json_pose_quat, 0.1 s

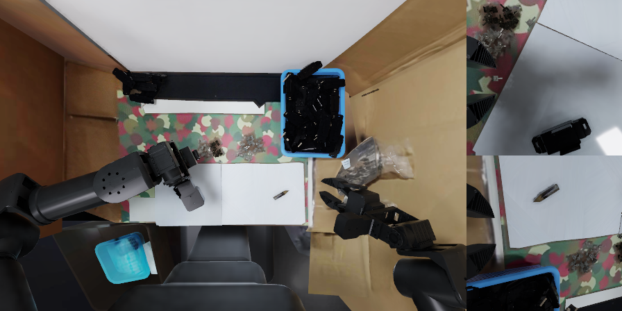R 209 -313 101, 27 40 -88, 96 -8 26, 31. L 293 98 38, 1 0 -100, -42 91 0, 31. Camera 323 -52 801, -3 1 -100, -1 -100 -1
{"right": {"position": [0.209, -0.313, 0.101], "rotation": [0.053, -0.695, -0.675, -0.244], "gripper": 0.031}, "left": {"position": [0.293, 0.098, 0.038], "rotation": [0.004, -0.216, 0.976, -0.002], "gripper": 0.031}}

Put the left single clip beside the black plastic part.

{"right": {"position": [0.210, -0.312, 0.102], "rotation": [0.053, -0.695, -0.674, -0.245], "gripper": 0.032}, "left": {"position": [0.292, 0.097, 0.035], "rotation": [0.003, -0.215, 0.977, -0.001], "gripper": 0.024}}
